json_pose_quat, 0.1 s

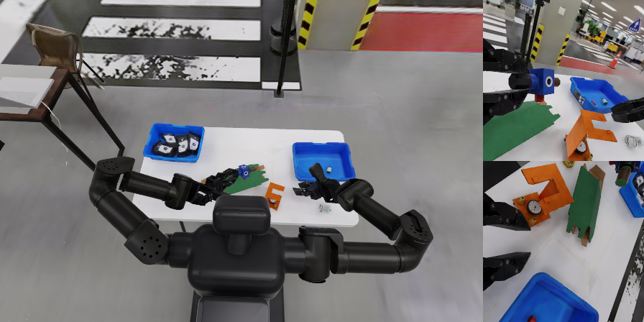R 396 -273 136, 40 48 -78, 67 -74 -11, 36. L 414 39 225, 67 -61 -42, -57 -7 -82, 25. Camera -150 -28 1323, 50 3 -86, 5 -100 -1
{"right": {"position": [0.396, -0.273, 0.136], "rotation": [0.168, -0.886, -0.322, -0.288], "gripper": 0.036}, "left": {"position": [0.414, 0.039, 0.225], "rotation": [0.105, -0.504, 0.675, -0.529], "gripper": 0.025}}

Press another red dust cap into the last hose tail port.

{"right": {"position": [0.424, -0.292, 0.139], "rotation": [0.140, -0.918, -0.259, -0.265]}, "left": {"rotation": [0.105, -0.503, 0.675, -0.530], "gripper": 0.000}}
